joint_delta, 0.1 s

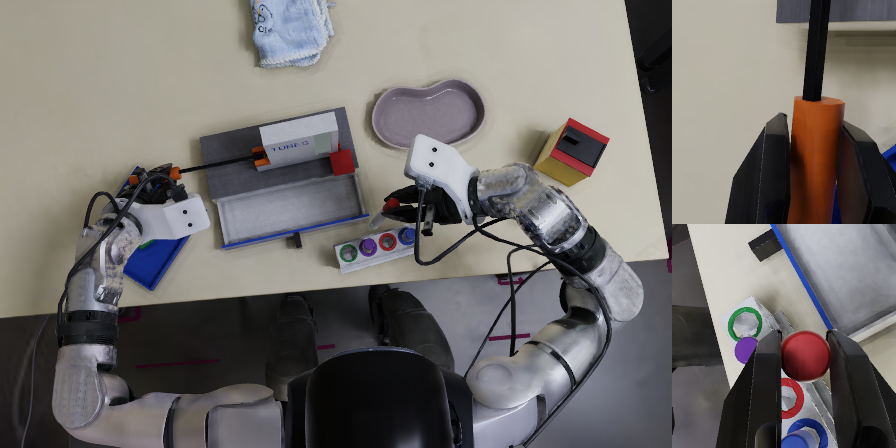R joints -54 -60 23 -18 66 68 44, 248 -54 148, 7 79 -61, 91 -29 -28, 16. L joints -15 79 -17 8 -2 -11 -33, 331 260 75, 69 -29 -66, -71 -10 -70, 18. Camera 114 31 921, 15 -1 -99, -7 -100 0

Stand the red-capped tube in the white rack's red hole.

R463467550462423450578484 L500500500500500500500482
